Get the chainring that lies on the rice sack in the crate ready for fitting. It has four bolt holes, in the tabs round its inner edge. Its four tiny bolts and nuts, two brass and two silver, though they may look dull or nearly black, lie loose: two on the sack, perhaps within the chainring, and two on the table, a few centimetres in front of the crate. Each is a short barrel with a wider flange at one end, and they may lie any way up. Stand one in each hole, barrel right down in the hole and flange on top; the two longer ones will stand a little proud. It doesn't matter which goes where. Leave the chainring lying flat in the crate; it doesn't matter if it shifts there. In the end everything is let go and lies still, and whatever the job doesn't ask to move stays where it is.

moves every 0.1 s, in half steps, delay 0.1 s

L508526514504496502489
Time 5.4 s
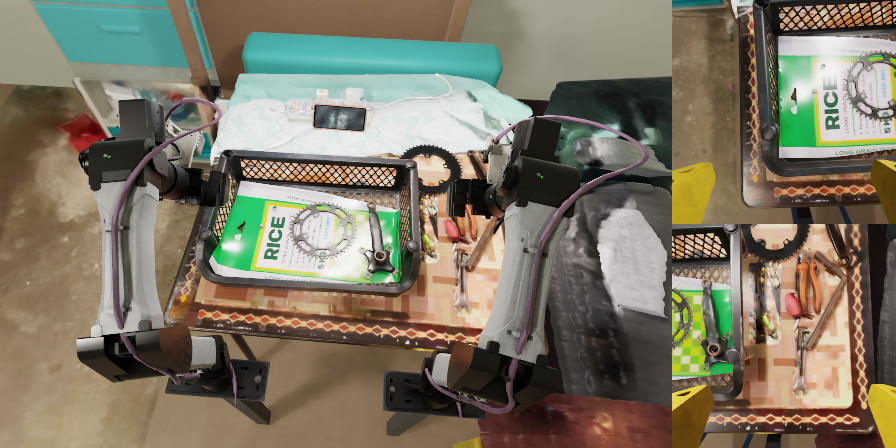C558 R572658355506587548600498490094 L437659367507588547599499487095

L516552526508494502489
L520568536514492502493
L518560550524486504483
L516546564534480506483
L518538570538480506491
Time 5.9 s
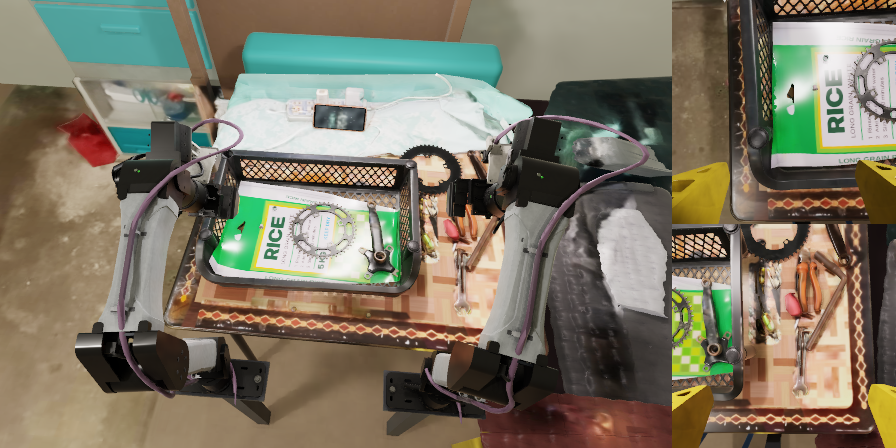C558 R572658355506587548600498490094 L443677370503587549599503489068

L520536574540478502481
L520536574542478500482
L524534574544478498490
L526534572544480498482
L528530572546480496482
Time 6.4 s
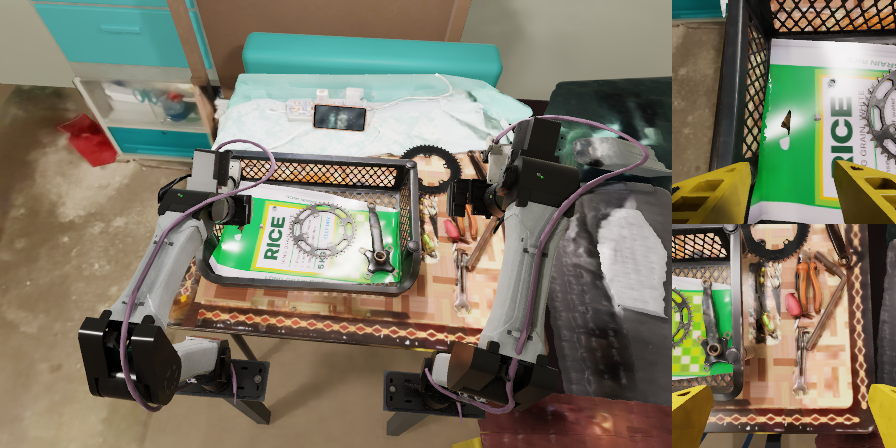C558 R572658355506587548600498490094 L449692379497579561600506497038

L526532572544480496491
L524540570540482496488
L522544566536482496488
L518540560534484496493
L512514548530488496500
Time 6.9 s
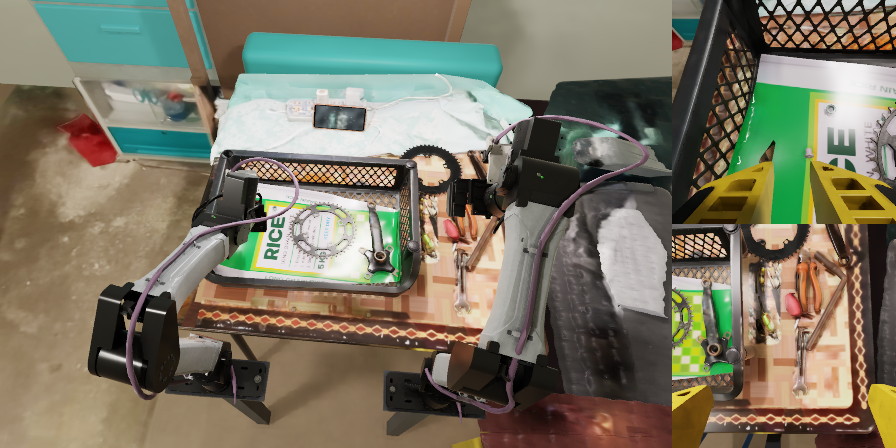C558 R572658355506587548600498490094 L453705386492571570600507504022

L506506540526490496500
L504504530522492496500
L502516522518492496500
L502522516512494498500
L506516514510498496500
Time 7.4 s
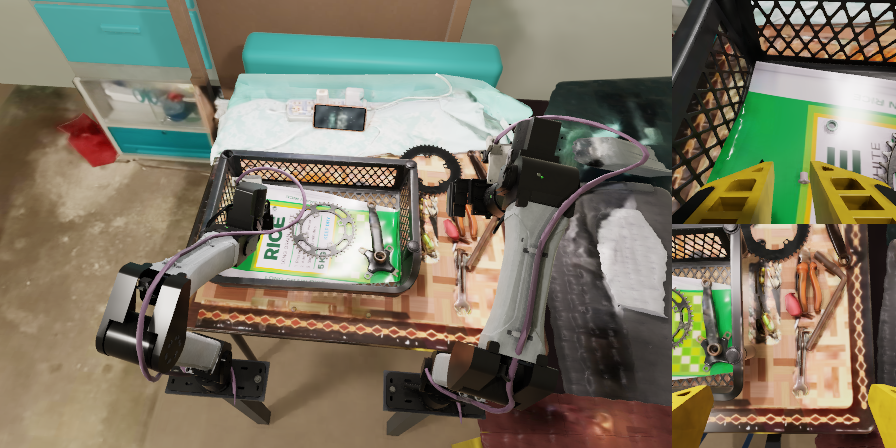C558 R572658355506587548600498490094 L454711389490565575600506507022

L510506514508500494500
L512504512508502492500
L516508508506504492500
L518514504502506492500
L518514504502506492500
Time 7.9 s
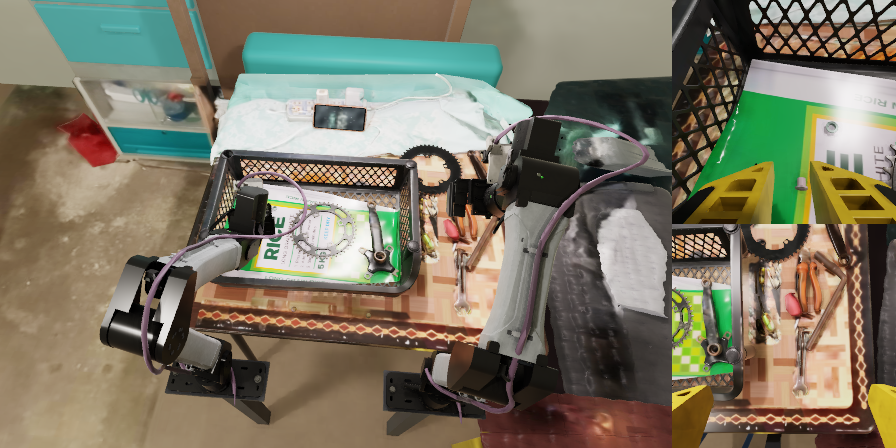C558 R572658355506587548600498490094 L455713390492564577600504506022

L516508506502506492500
L514504506502504494500
L510502506502502494500
L510500504
L508500504
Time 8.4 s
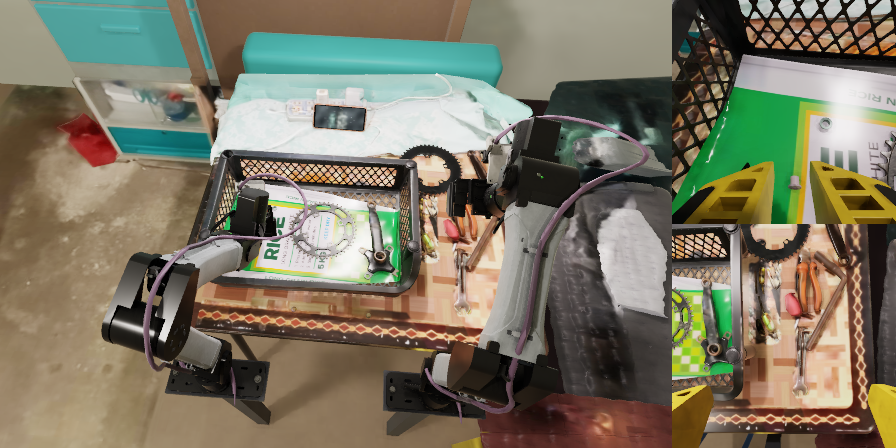C558 R572658355506587548600498490094 L456714390495564577600502505022

L508500504
L508500504
L508500504
L508500504
L506500504
L504502502
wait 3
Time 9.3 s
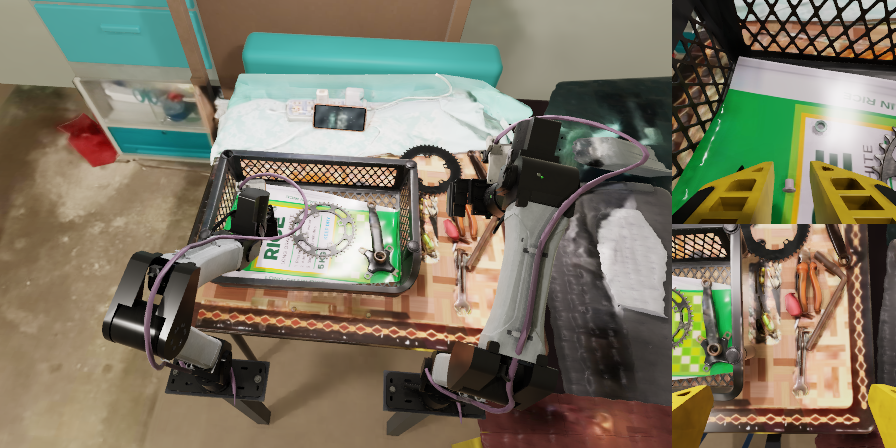C558 R572658355506587548600498490094 L457714391496563577600501505022

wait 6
L500512498
L500524498
L500522498
L500518500
L500510502
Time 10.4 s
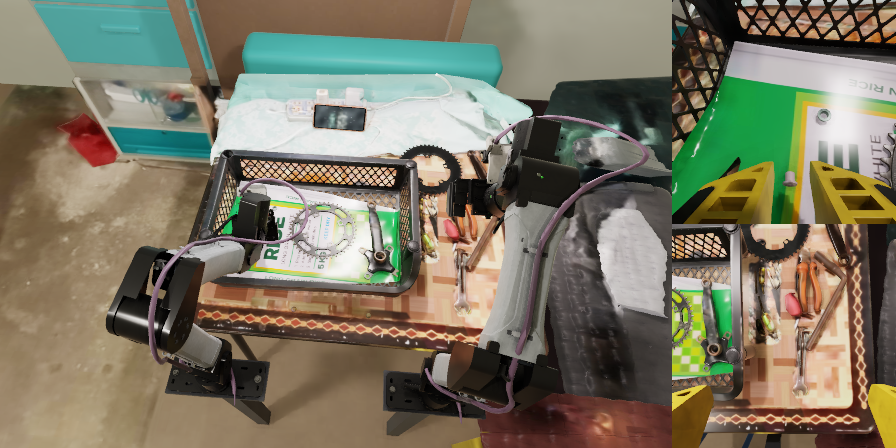C558 R572658355506587548600498490094 L457719390496564576600501505022

L500510502
L500514500
L500512502
L500512502
L500510502
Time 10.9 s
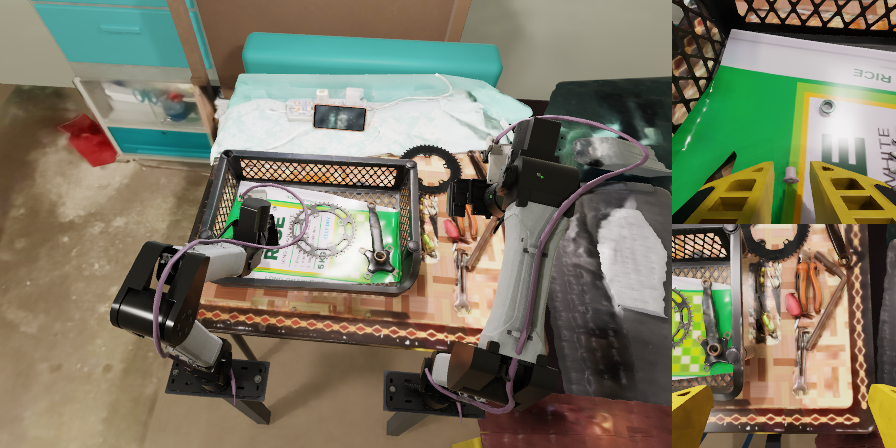C558 R572658355506587548600498490094 L457722389496564577600501505022

L500506502
L500498504
L500494506
L500494504
L500496502
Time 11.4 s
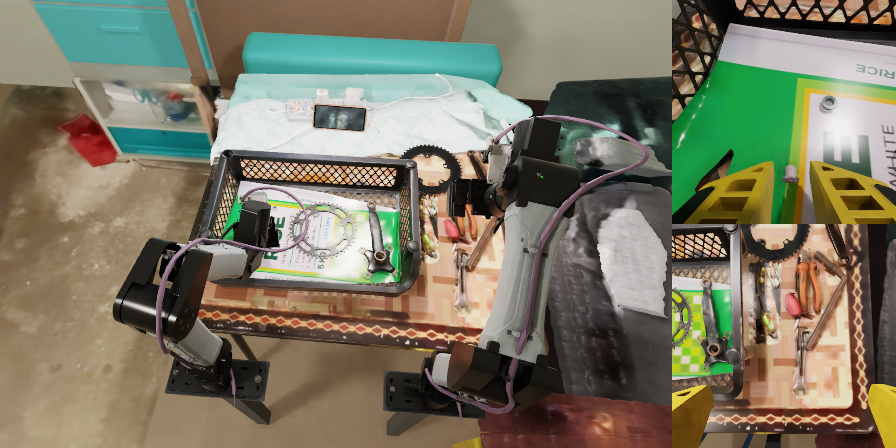C558 R572658355506587548600498490094 L457723389496564577600501505022

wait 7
L500504502
L500510500
L500516498
L498516498
L498510498
hold
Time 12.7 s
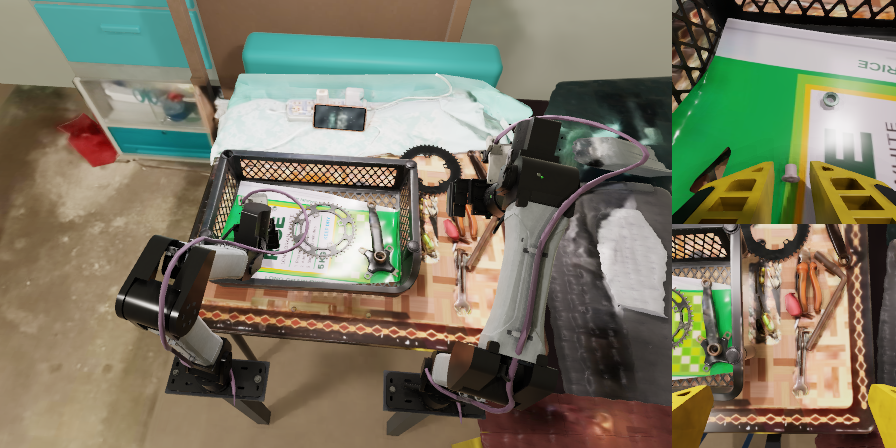C558 R572658355506587548600498490094 L457725389496563577600501505022

hold
hold
hold
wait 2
L498508498
L498514496
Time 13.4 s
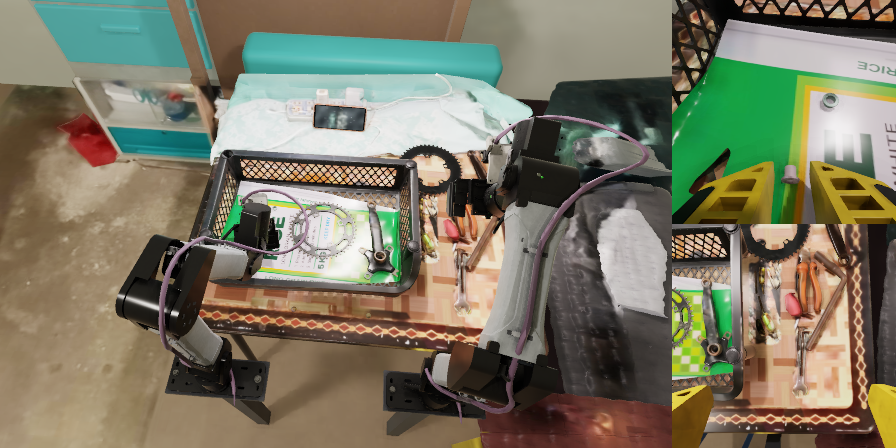C558 R572658355506587548600498490094 L457725389496563578600501505022

L498514496
L500506500
hold
L500494504
L500496504
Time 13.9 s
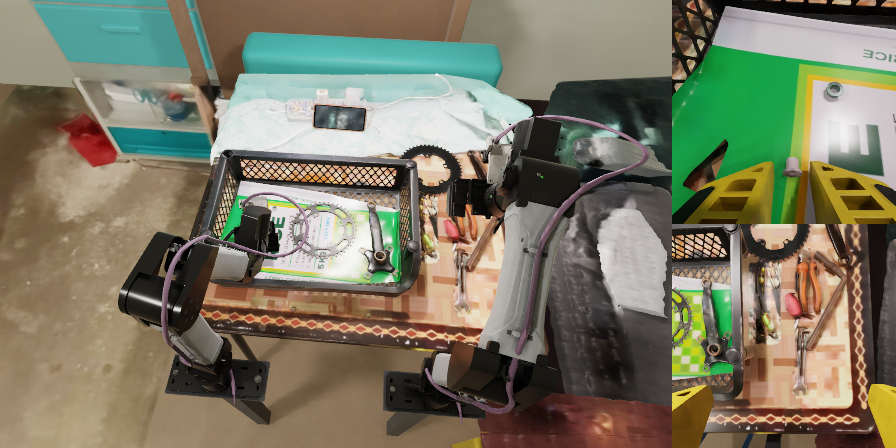C558 R572658355506587548600498490094 L456727388496564577600501505022

L500496502
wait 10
L500498502502500500495
L500498502502500500495
L500498502502500500493
L500500500500500500493
L500500500500500500494
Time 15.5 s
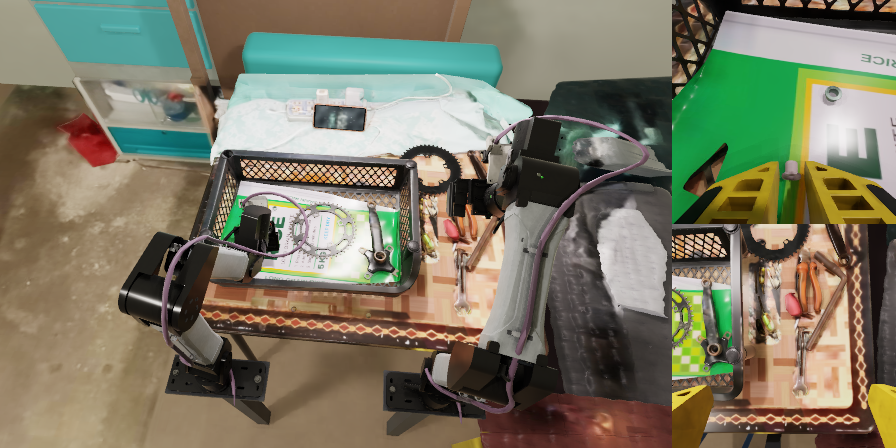C558 R572658355506587548600498490094 L457726389496563578600501505012

L500502500500500500495
L500500500500500500495
L500502500500500500495
L500502498498500500506
hold
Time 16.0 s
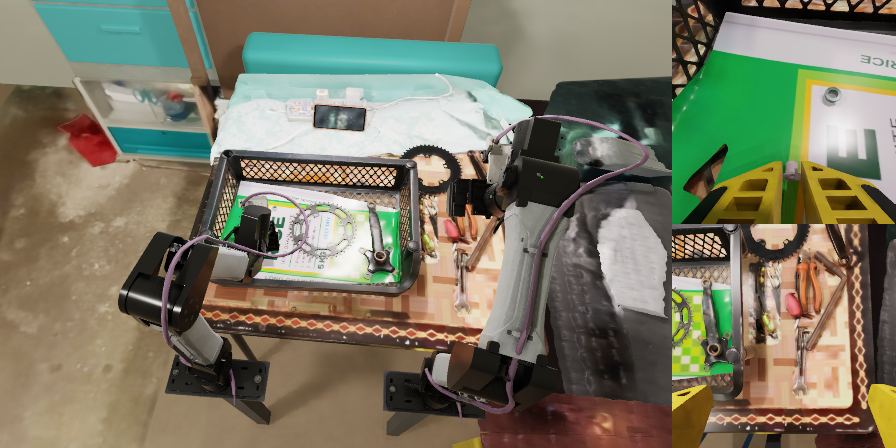C558 R572658355506587548600498490094 L457726389496563578600500505011

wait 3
L500490502502500500500
L500476504506500498500
L502456508512500496500
L504438512518500494500
L522438504500508494500
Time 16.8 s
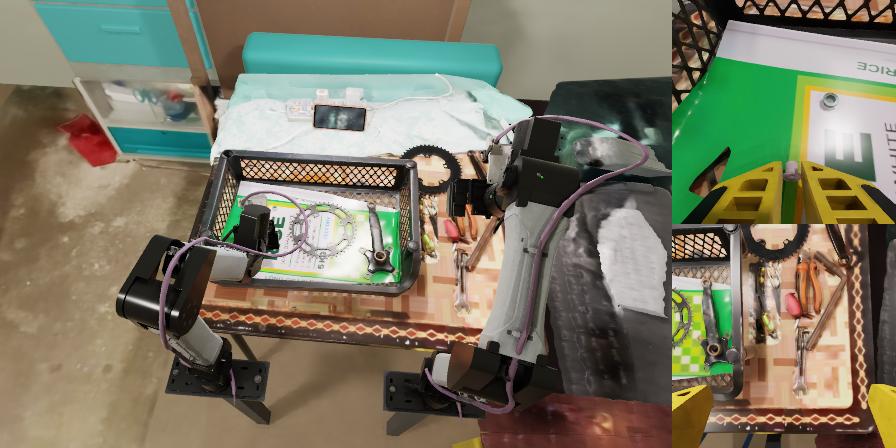C558 R572658355506587548600498490094 L457722389497560580600499505011

L536450496480514494500
L550464490462520494500
L556482480450524494500
L552508466440524498500
L548520456436524500500
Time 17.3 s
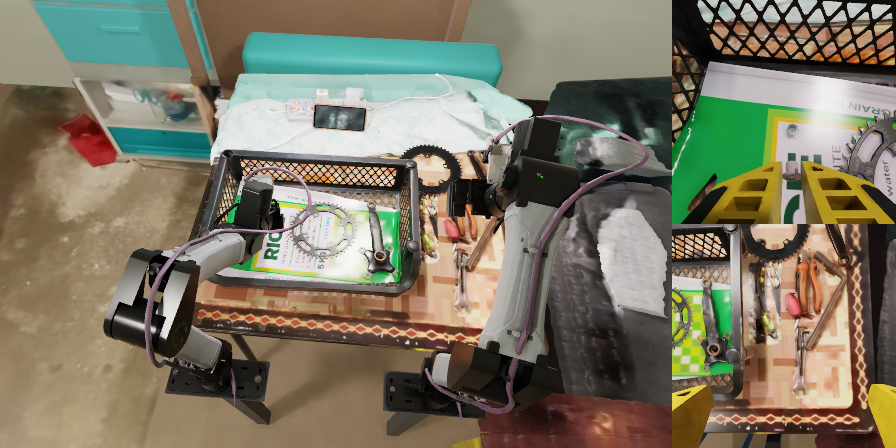C558 R572658355506587548600498490094 L466711391508572569600495494011

L542530454434524504500
L536530452434522506500
L532526452436522508500
L532520454438522510500
L532518454440522512500
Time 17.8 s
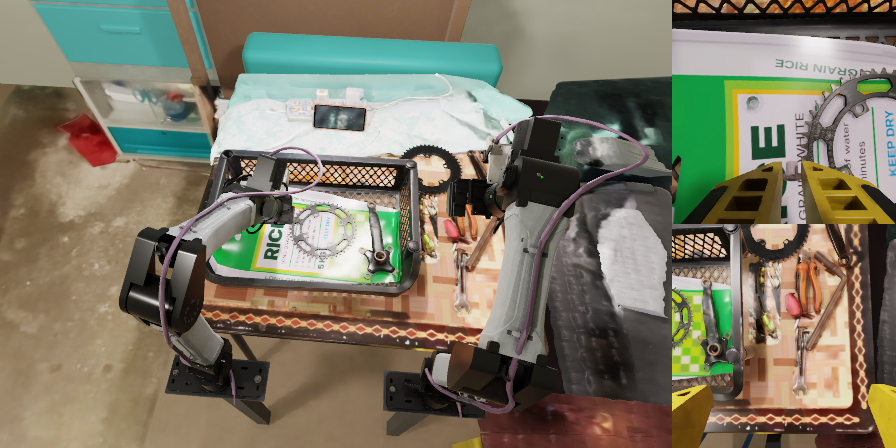C558 R572658355506587548600498490094 L472712389512589543599493486011

L530516454440522512500
L528516452440522514500
L526514450440522514500
L526512448440524516500
L526512446438524516500
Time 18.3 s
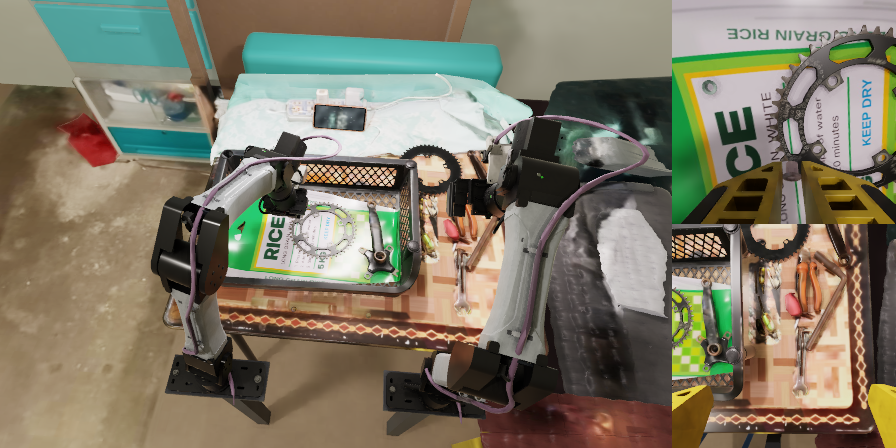C558 R572658355506587548600498490094 L480713387509599514597494477011

L530512444438522518500
L530514442438522520500
L522524442446518518500
L510530446456514514500
L498530450464510512500
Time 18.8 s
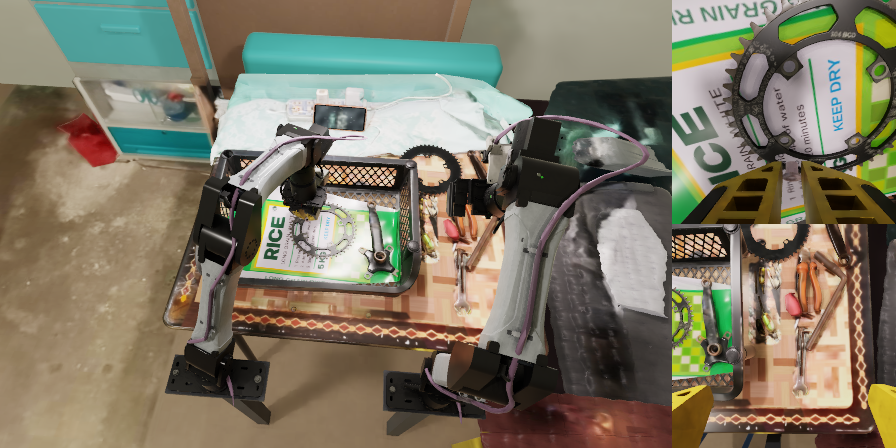C558 R572658355506587548600498490094 L488717384501599488594495468011

L496520464474506508500
L494516478484506508500
L492514482488506508500
L488516486490506510500
L486522488492506512500
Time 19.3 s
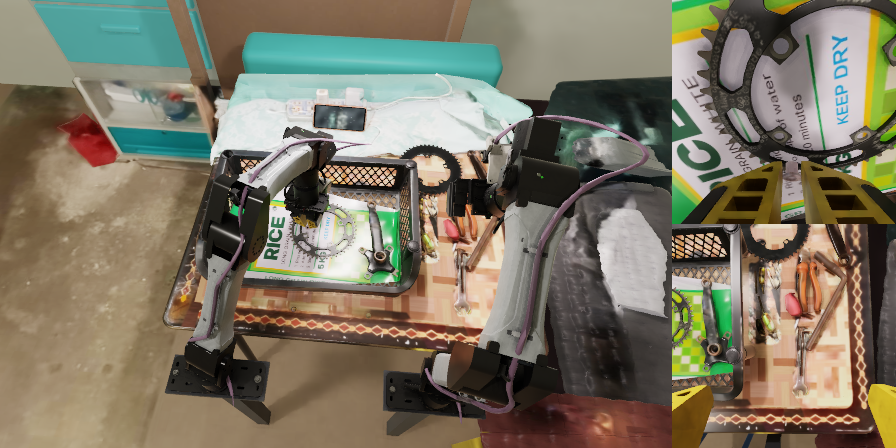C558 R572658355506587548600498490094 L487719382498598482594496467011

L484524490492506512500
L482524490494506512500
L484522488492506512500
L486520484490504510500
L488518482490504510500
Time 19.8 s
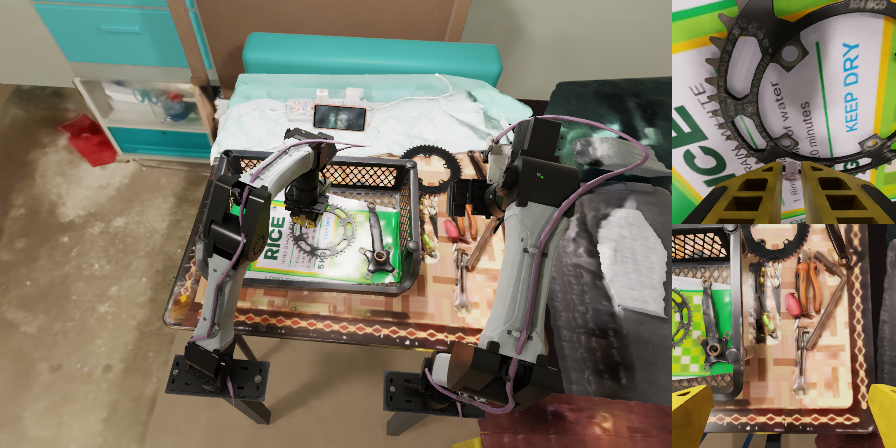C558 R572658355506587548600498490094 L486720383496599484594498466011

L488518482490504508500
L488516482490504508500
L488516480488504508500
L488514480488504508500
L488514480488504508500
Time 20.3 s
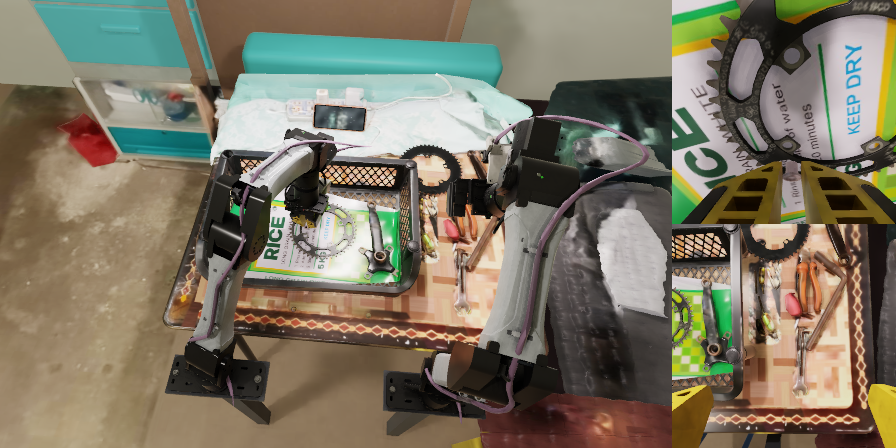C558 R572658355506587548600498490094 L486721383495599484594499466011

L488514480488504508500
L488514480488504508500
L490512482490504508500
L492508484492502506500
L496502490496502504500
L496500492
L496500494
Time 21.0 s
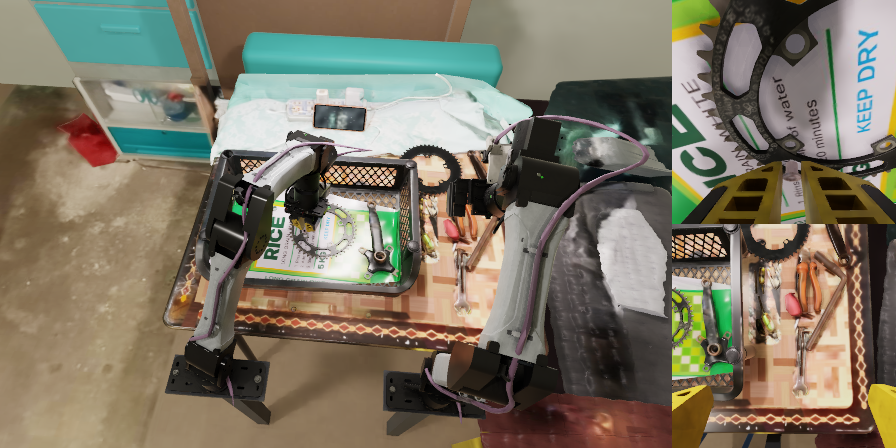C558 R572658355506587548600498490094 L485722382492598481594500465011

L496500494
L498500494
L498500494
L498500494
L498500494
L498500494
L498500494
L498500496
L498502496
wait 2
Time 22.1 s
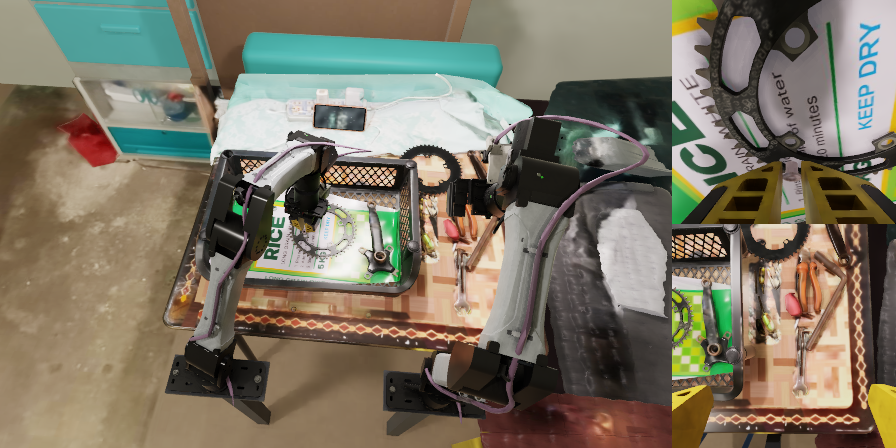C558 R572658355506587548600498490094 L485722381492598480593501464011

hold
hold
L500504500
L500510502
L502516504
L504520506
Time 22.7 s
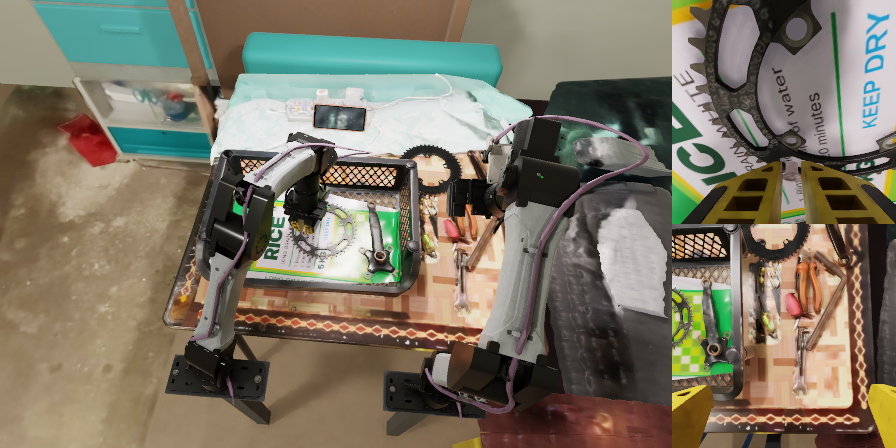C558 R572658355506587548600498490094 L485724381491597479593501464011

L504516506
L504512506
L504506508
L504504508
L504504506
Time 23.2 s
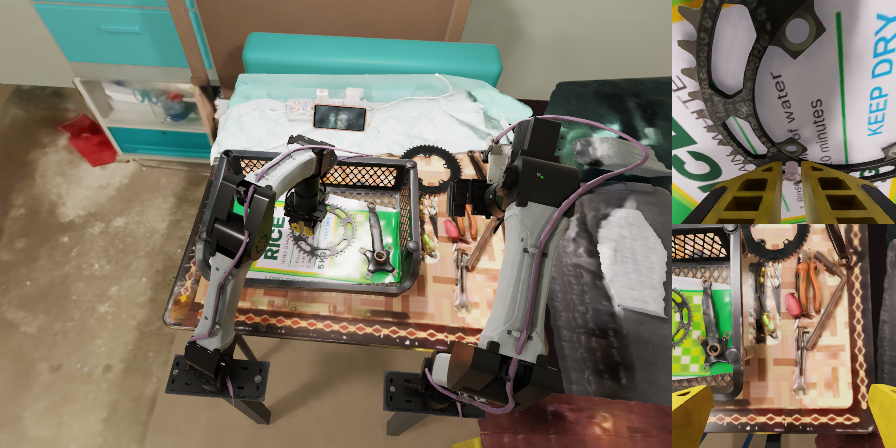C558 R572658355506587548600498490094 L485725381491597479593501464011

L504504506
L504504506
L504504506
L504504506
L502504506
L502504504
L502502504
L502502504
L502502504
L502502504
L502502504
L502502504
L502502504
L502502504
L502500504
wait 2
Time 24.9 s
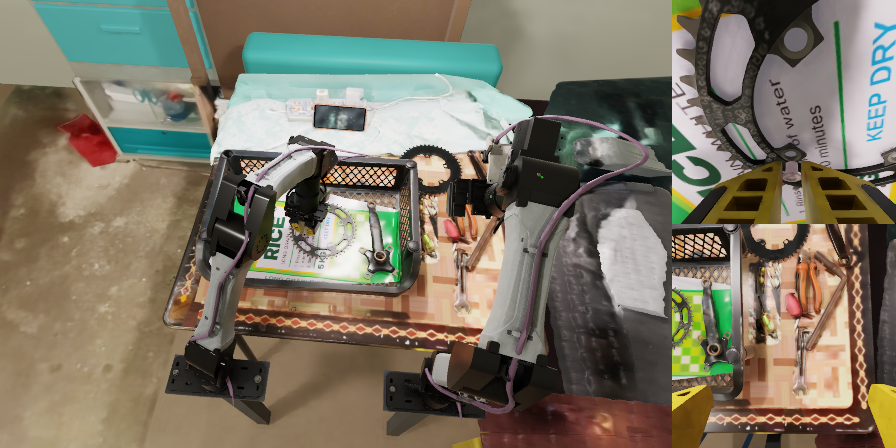C558 R572658355506587548600498490094 L485726381492598480593501464011

hold
L500502502
L500506500
L500506500
L500504498
L498502496
L498502496
L498502496
L498502496
L498502496
L498502496
hold
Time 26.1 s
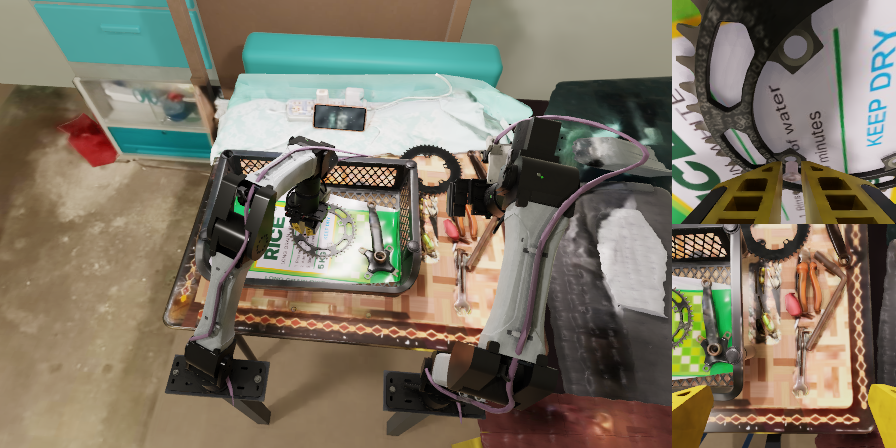C558 R572658355506587548600498490094 L485726381492598480593501464011

hold
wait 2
L498500496
L498500496
hold
L500496498
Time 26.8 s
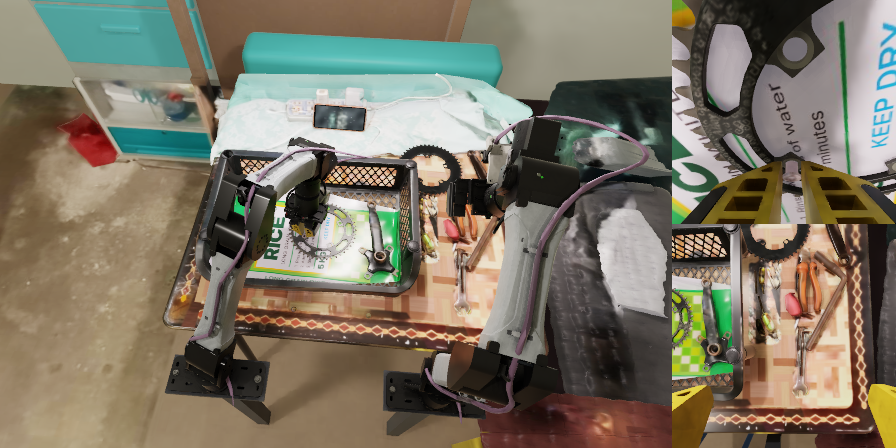C558 R572658355506587548600498490094 L485727381491598480593501464011

L502496500
L502494500
L502494500
L502494500
L502494500
L502494500
L502494500
L502494500
L502494500
L500494500
L500496500
L500496502
L500494502
L500496500
L500496500
L500494502
L500494502
L500494502
L500496502
L500496502
L500496500
L500496502
L498496500
L498496498
L498496498
L498496498
L498494498
L498494500
L498494500
L498494500
L498494500
L498494498
L498496500
L500496500
L500496500
L500496500
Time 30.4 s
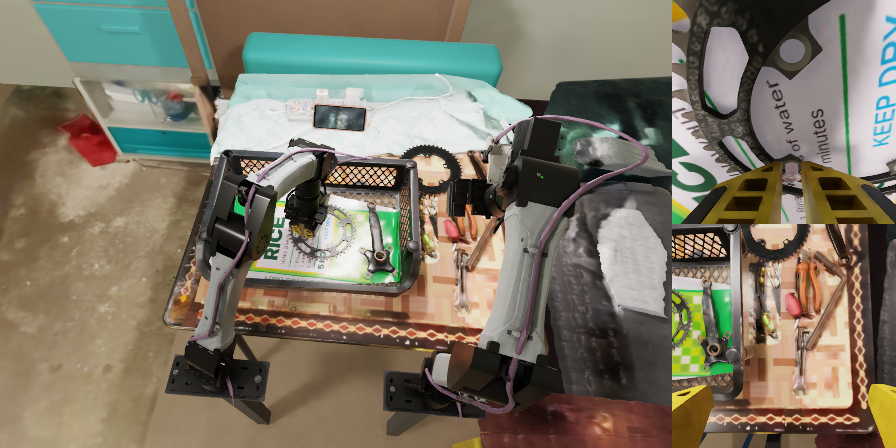C558 R572658355506587548600498490094 L485727380491597479593501464011

L500494500
L500494502
L500496502
L500494500
L500494502
L500494502
L500494500
L500494500
L500496500
L500496502
L500496500
L500494502
L500494502
L500494500500500498514
L500494502500500498508
L500494502
L500494502
L500496500
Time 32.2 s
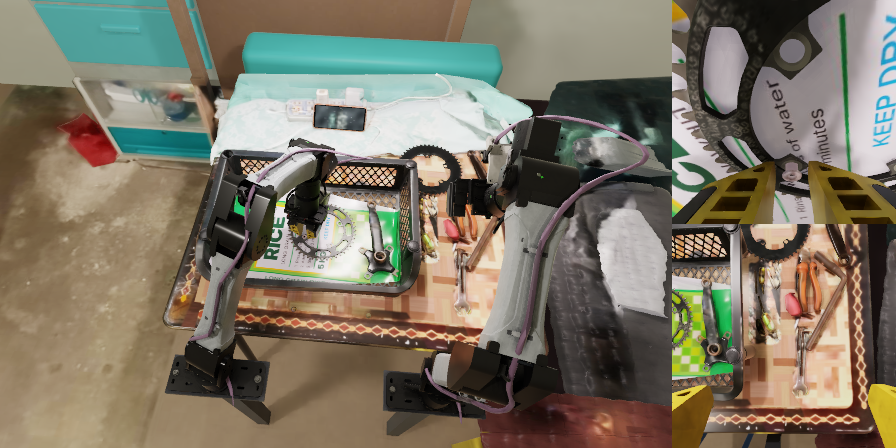C558 R572658355506587548600498490094 L485727380491597479593501464020

L500494500
L500496500
L500496500
L500496500
L500494500
L500494500
L500496500
L500496500
L500496500
L500496500
L502496500
L502496500
L502496500
L500496500
L500496500
L502496500
L502496500
L502496500
L500496500
L502496500
L502496500
L502496500
L502496502
L502496502
L502496502
L502496502
L502496502
L504484504506500498500
L506472506508500496500
L506454510514500492500
L506440512516498490500
L488440526526504488500
L474446536534510488500
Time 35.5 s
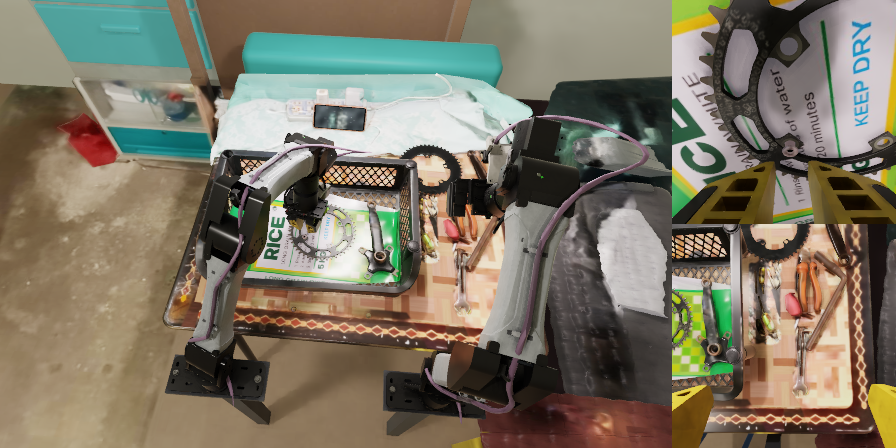C558 R572658355506587548600498490094 L486719382495599487593500463020

L462466546540512486500
L458482560544514484500
L464494568546516480500
L472498570548518478500
L480498572550520474500
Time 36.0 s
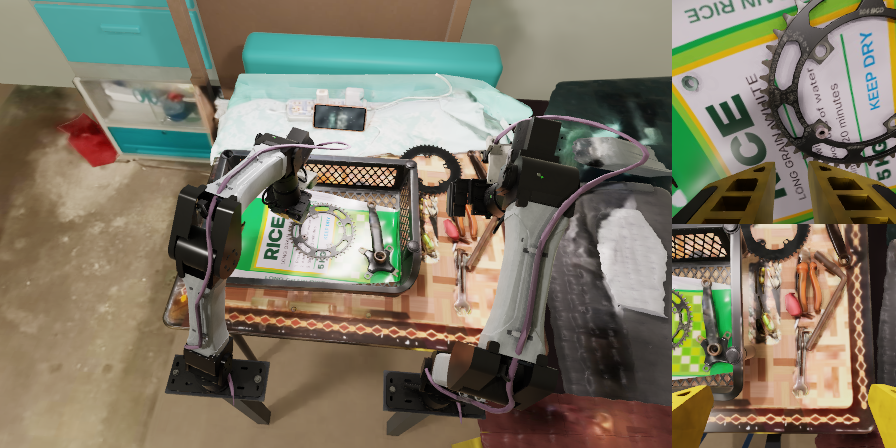C558 R572658355506587548600498490094 L476714386506599509590498456020

L488492572552522470500
L494488576554522464500
L498484576554524460500
L490486582556524460500
L486486584554522464500
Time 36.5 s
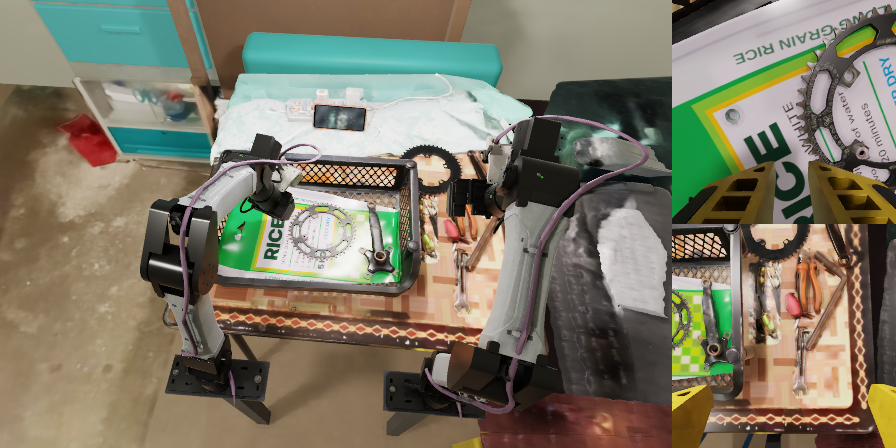C558 R572658355506587548600498490094 L470715392525593528585493447020

L492484574546518474500
L502492562538516480500
L510502548530514486500
L506514538524510488500
L502514532518506490500
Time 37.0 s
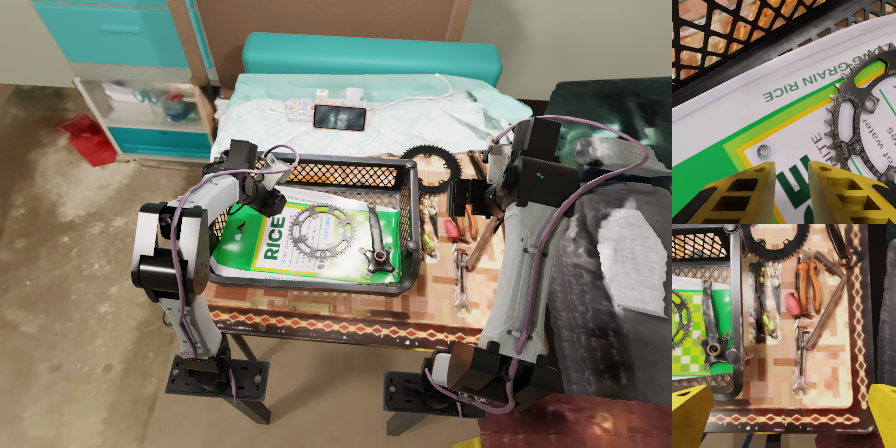C558 R572658355506587548600498490094 L468717399537584540580493440020

L498516530514502496500
L496516528512500500500
L494522526510498502500
L490530522508496504500
L486532522506496506500
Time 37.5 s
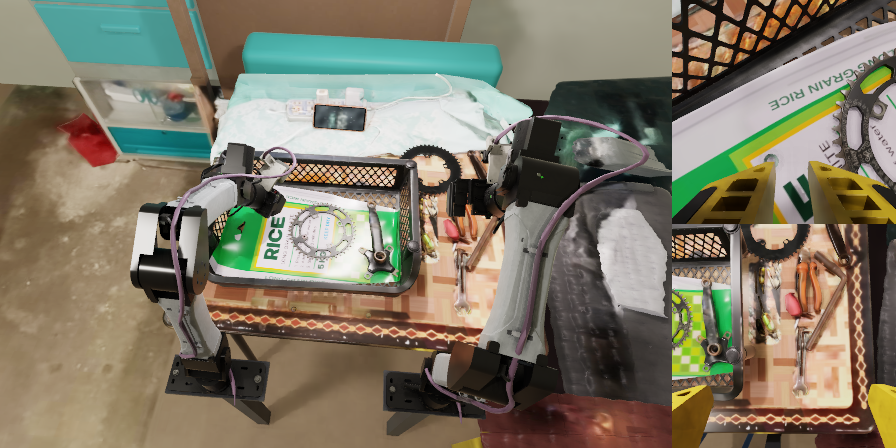C558 R572658355506587548600498490094 L468717401537582543580496440020

L484534524506494506500
L486528524506496506500
L488524522506496504500
L490522520504496504500
L492520518
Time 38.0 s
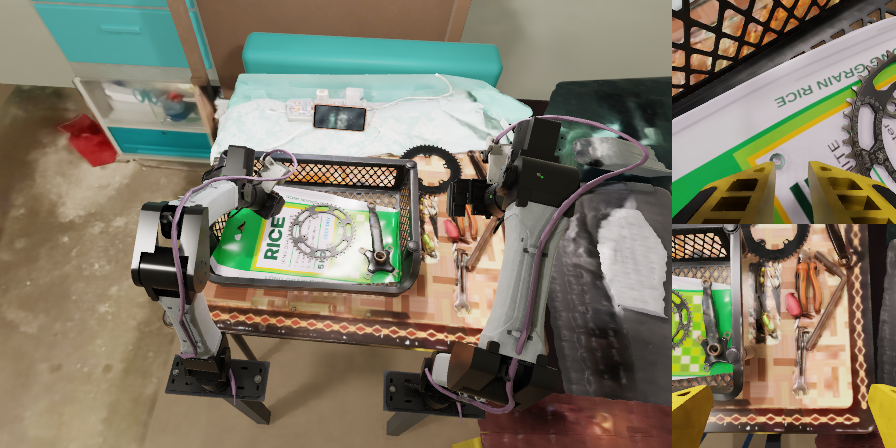C558 R572658355506587548600498490094 L467719401535583544580498440020

L492520518
L494520518
L494520518
L494520518
L494520518
L494516516
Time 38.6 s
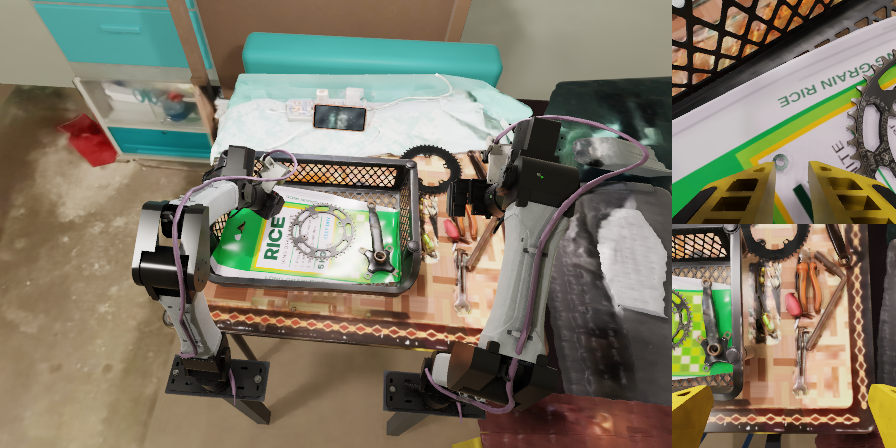C558 R572658355506587548600498490094 L466721402534583544581498441020

L496506512
L496498508
L500498504
hold
hold
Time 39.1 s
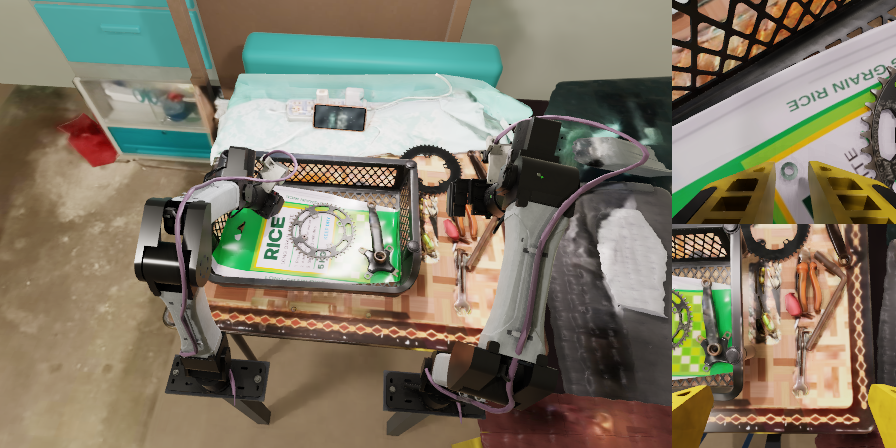C558 R572658355506587548600498490094 L466721404533582546581500442020

hold
hold
L500508498
L498514498
L498518498
L498522500
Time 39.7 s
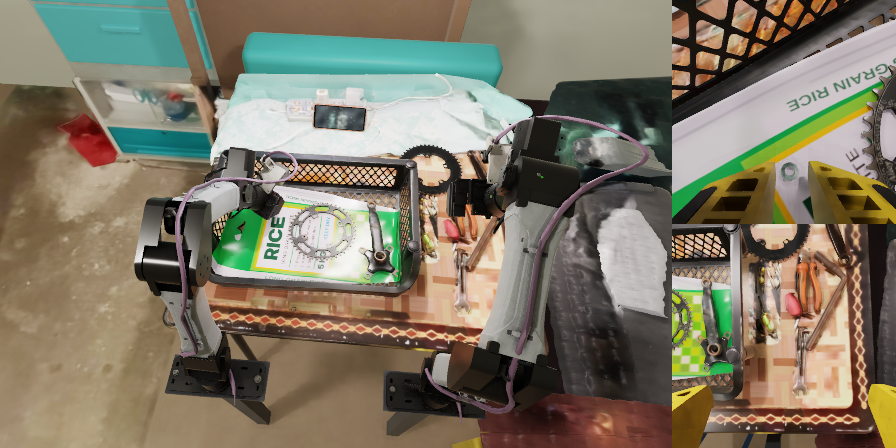C558 R572658355506587548600498490094 L466723403533582546581500442020

L498520502
L498518502
L500512502
L500508502
L500504502
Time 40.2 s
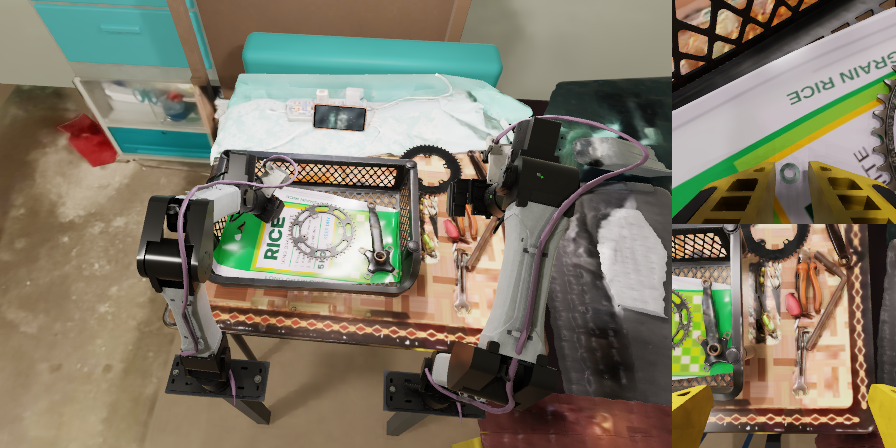C558 R572658355506587548600498490094 L465726403533582546581500442020

hold
hold
hold
L500508500
L500512500
L500510500
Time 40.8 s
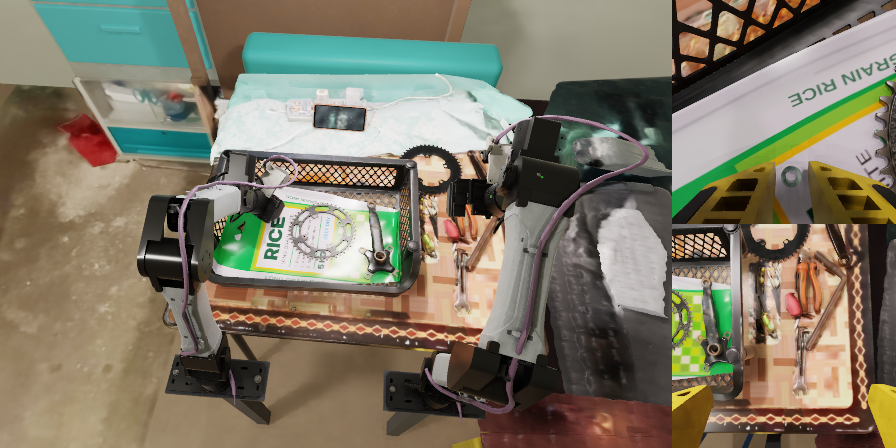C558 R572658355506587548600498490094 L465727404533582546581500442020

L500506500
hold
hold
hold
hold
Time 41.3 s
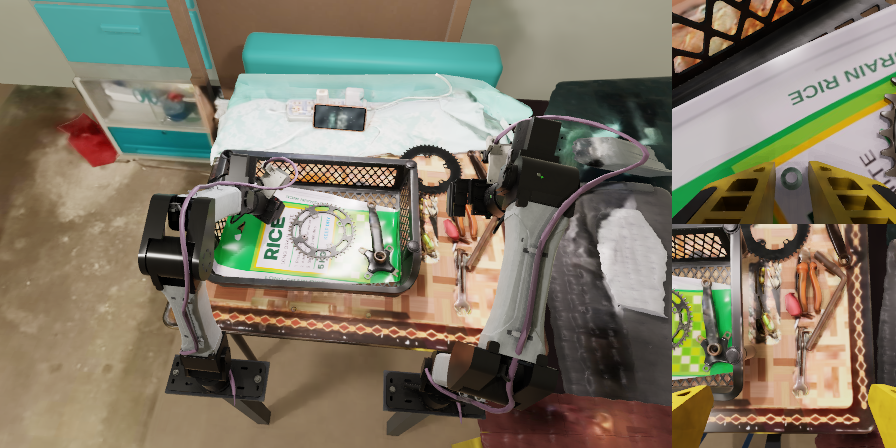C558 R572658355506587548600498490094 L465727404533582546581500442020

L500500500500502498495
L500500498500502498495
L502500498500502498493
L504500498500502498494
L504498498500502498495
L506498498500502498495
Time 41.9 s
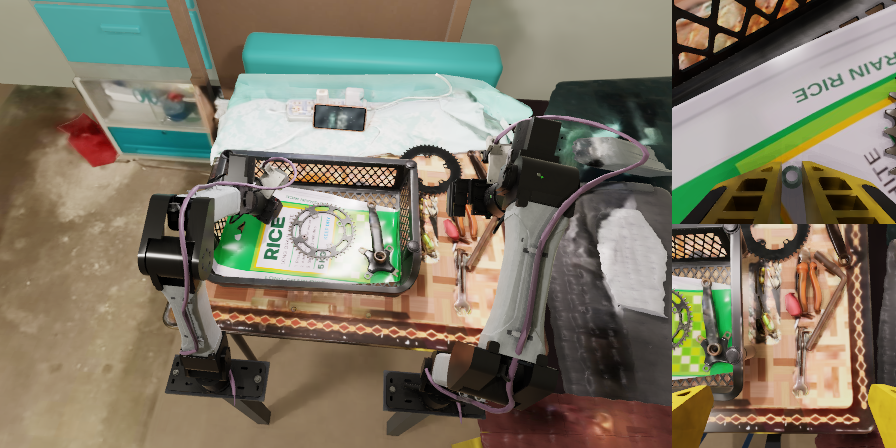C558 R572658355506587548600498490094 L465728404533582546582500442012

L506498498500502498495
L504498498500502498495
L504498498500502498506
L506500498
L506500498
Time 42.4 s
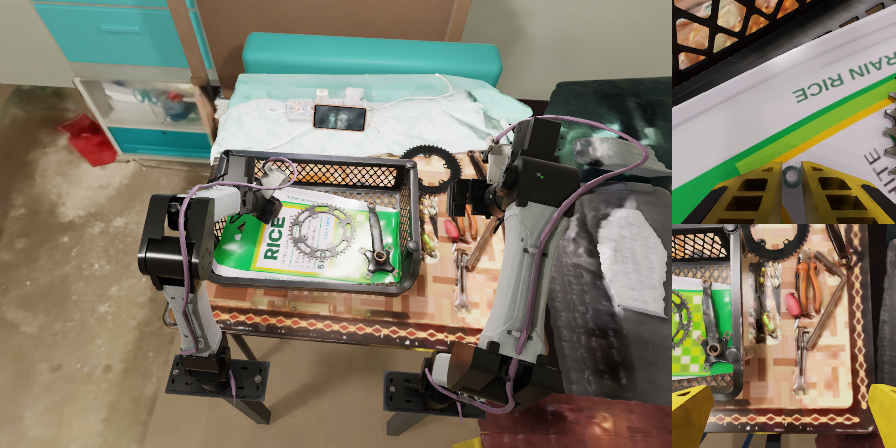C558 R572658355506587548600498490094 L465728404533582546582500442011

L504498498
L504500498
L506498498
L506498498
L506498498
L504498498
L504498498
L504498498
L504498498
L506500498
L504498498
L504500498
L504500498
L504500498
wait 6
L502486502504500500500
L502474504508500500500
L502454508512500500500
L502436512518500498500
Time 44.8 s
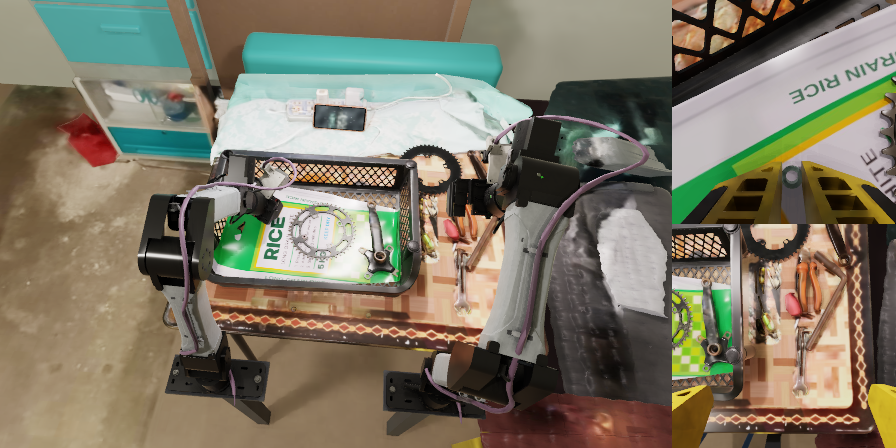C558 R572658355506587548600498490094 L465727404534582547581499442011

L528422506516498502500
L552418496512498504500
L554434494506496506500
L562448492502492508500
L560456496500486508500
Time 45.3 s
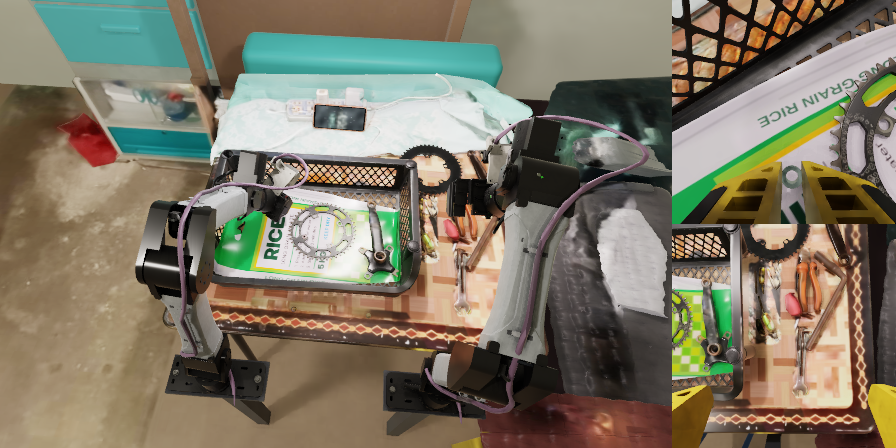C558 R572658355506587548600498490094 L475720401535581548579502439011

L548460500502484508500
L552464498502484506500
L548472498502484504500
L546478500502486504500
L530480504504488502500
